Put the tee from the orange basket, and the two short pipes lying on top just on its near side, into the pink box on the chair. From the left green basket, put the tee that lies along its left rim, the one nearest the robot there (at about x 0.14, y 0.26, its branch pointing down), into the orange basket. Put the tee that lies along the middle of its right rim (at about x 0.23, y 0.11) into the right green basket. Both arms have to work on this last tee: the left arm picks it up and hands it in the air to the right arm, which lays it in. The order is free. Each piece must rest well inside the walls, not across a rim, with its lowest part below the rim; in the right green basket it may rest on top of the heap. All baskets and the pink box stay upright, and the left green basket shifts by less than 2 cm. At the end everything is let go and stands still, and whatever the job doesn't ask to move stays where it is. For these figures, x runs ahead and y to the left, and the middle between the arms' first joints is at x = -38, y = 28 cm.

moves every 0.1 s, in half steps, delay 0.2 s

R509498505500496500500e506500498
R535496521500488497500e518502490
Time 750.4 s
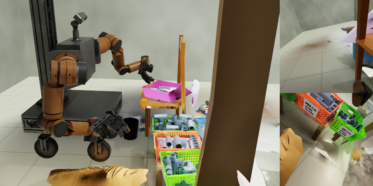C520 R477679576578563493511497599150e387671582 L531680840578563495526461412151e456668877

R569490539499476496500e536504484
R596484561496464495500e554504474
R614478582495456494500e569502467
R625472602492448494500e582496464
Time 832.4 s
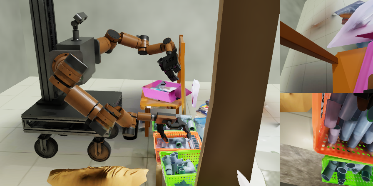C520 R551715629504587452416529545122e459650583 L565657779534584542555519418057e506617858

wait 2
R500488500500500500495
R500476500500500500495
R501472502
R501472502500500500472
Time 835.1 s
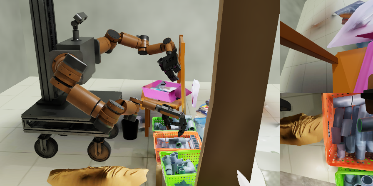C520 R552702632483598512437480575057e465642578 L565657779534584542555519418057e506617858

R504478533567546515500e511486501
R504474536568548517500e511484501
R505470535565548519500e511484501
R504464533562550519500e511484504
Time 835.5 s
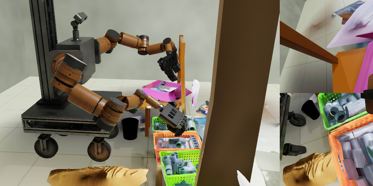C520 R553698640486574566470433568057e467639578 L565657779534584542555519418057e506617858

R502462534559550519500e510486502
R500464531555546522500e510486502
R497466528550544523500e508486501
R496468524545542520500e507488499
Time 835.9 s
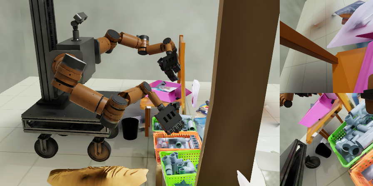C520 R553690647509535593505406534057e469636579 L565657779534584542555519418057e506617858

R492472522538536521500e506488498
R490476519533532522500e506490501
R490478516528526518500e504492499
R490484513520520515500e504494499
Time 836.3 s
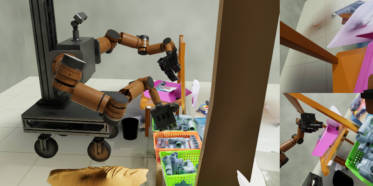C520 R552684651535509593526404499057e471633579 L565657779534584542555519418057e506617858

R492488509515514511500e503496500
R495494507508508506500e502498499
Re500498500
hold
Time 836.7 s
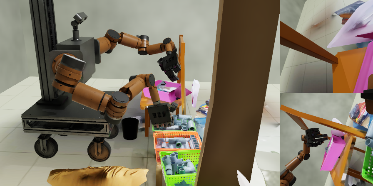C520 R550681654545501589534407484057e471632579 L565657779534584542555519418057e506617858

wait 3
R503496500504504502500e499502498
R517488499515516506500e500504503
R534482498527534511500e499506508
R543482496539546520500e501508514
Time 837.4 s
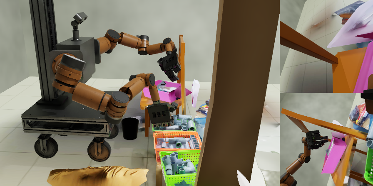C520 R552680653551498586534409477057e472632580 L565657779534584542555519418057e506617858

R545484494548556528500e500512518
R541496490555564535500e501514523
R529514494558566546500e499516524
R513532500561566556500e500516528
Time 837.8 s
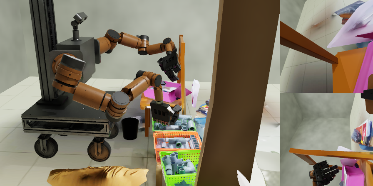C520 R562677652584486552531433432057e472634583 L565657779534584542555519418057e506617858

R495544512561564561500e497518528
R478554523555558567500e497518531
R462554536549550566500e496516529
R453550546545540561500e493516524
